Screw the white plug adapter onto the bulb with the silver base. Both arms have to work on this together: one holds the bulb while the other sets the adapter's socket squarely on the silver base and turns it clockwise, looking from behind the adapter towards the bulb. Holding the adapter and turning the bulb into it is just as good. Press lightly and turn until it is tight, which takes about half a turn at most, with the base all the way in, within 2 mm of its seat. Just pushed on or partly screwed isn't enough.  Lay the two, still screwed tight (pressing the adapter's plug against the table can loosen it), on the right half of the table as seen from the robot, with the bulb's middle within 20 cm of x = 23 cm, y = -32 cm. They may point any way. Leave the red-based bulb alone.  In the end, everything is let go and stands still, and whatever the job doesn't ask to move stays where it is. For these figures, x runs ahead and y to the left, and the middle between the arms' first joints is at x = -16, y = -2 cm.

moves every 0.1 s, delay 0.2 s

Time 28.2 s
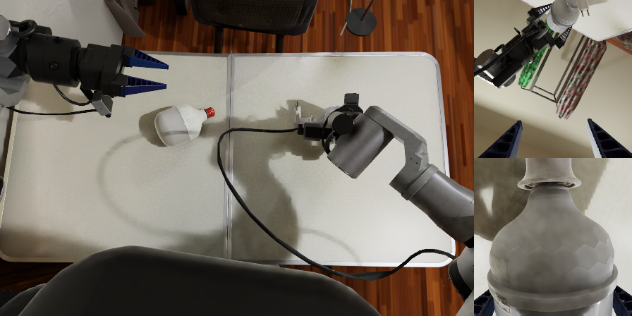C578 R574700314513592537500462593095e595610237 L469646322596528493493546588061e398611264

R502502498
R502501498
R502501498
R502501498
R502501498
R503501499
R502501499
R502501499
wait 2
R501500500500500499514
R501500500500500499510
R500501500500500500509
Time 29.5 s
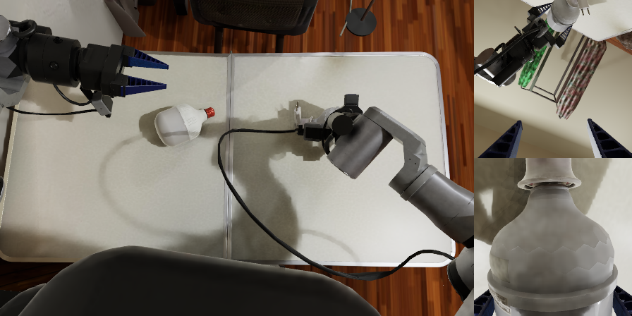C578 R575701314514592537500462593095e595610237 L469646322596528493493546588061e398611264

hold
hold
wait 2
R498488494
R496475490
R494456486
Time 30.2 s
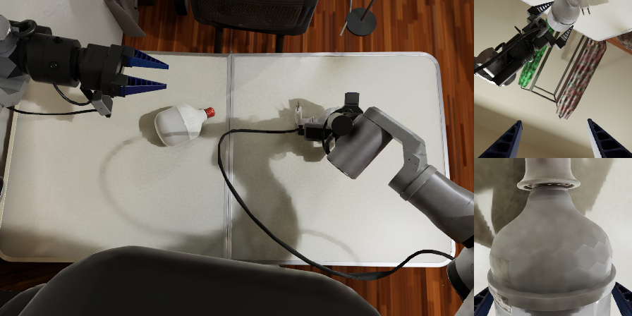C578 R575700313514592537499462593103e595610236 L469646322596528493493546588061e398611264

R492444484
R493447490
R493458493
R496477496
R498491500
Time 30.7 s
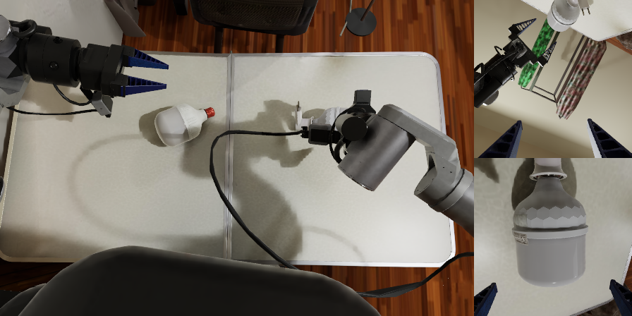C578 R573679306514592537500463593103e602601234 L469646322596528493493546588061e398611264

hold
hold
hold
hold
hold
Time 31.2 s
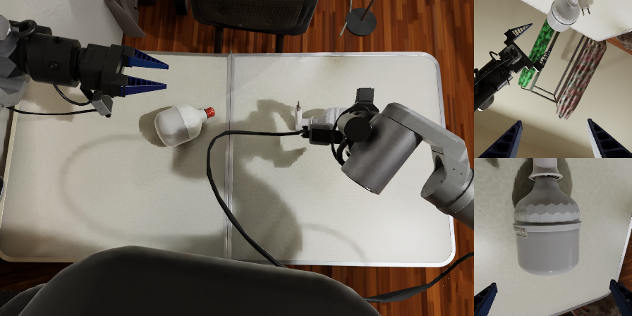C578 R572675305514592537499463593103e603598234 L469646322596528493493546588061e398611264

hold
hold
hold
hold
hold
